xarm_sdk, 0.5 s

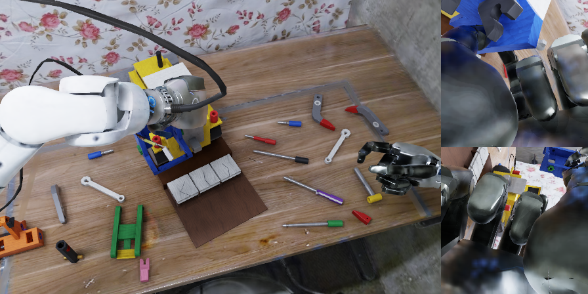R 352 -302 257, 19 91 36, -85 -4 53, 27, tips 52 -135 242, 53 -172 242, 48 -134 149, 70 -130 139, 78 -143 115. L 538 44 305, 59 14 -79, 26 -97 2, 9, tips -21 147 233, -22 163 233, -7 148 143, 14 148 139, 24 161 123. Camera 64 92 893, 54 -16 -83, -29 -96 0
right.set_servo_cartesian([352.4, -301.6, 256.7, 55.9, 50.0, 141.1])
right.set_gripper_position(248)
right.move_thumb(51.6, -135.0, 242.4)
right.move_index(52.9, -172.4, 241.6)
right.move_middle(48.3, -134.0, 149.1)
right.move_ring(70.2, -130.1, 139.0)
right.move_little(78.3, -142.9, 115.4)
left.set_servo_cartesian([537.7, 43.9, 305.0, 178.7, -37.4, 15.6])
left.set_gripper_position(78)
left.move_thumb(-20.6, 147.2, 233.2)
left.move_index(-22.3, 163.2, 233.2)
left.move_middle(-6.8, 147.5, 142.6)
left.move_ring(13.8, 148.2, 139.1)
left.move_little(24.2, 161.2, 122.7)

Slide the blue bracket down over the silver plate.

right.set_servo_cartesian([353.0, -302.4, 257.0, 56.0, 50.2, 141.3])
right.set_gripper_position(272)
right.move_thumb(51.8, -135.5, 242.2)
right.move_index(53.0, -171.7, 241.3)
left.set_servo_cartesian([558.5, 0.1, 255.6, 179.3, -42.3, 14.3])
left.set_gripper_position(0)
